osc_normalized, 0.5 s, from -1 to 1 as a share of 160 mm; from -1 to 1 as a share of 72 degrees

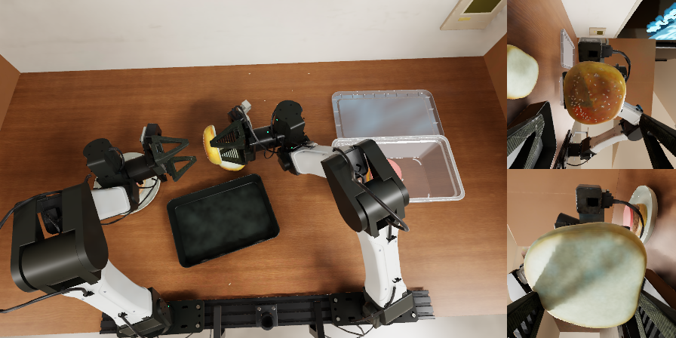R 372 102 156, -21 98 1, 2 1 -100, 78. L 370 175 152, 32 -95 0, 2 1 100, 92. Camera 67 26 789, 37 -1 -93, -5 -100 -1

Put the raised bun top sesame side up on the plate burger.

[-0.001, 0.001, -0.001, -0.004, 0.004, 0.000, -0.67, 0.000, 0.000, 0.000, -0.002, 0.005, -0.001, -1.00]
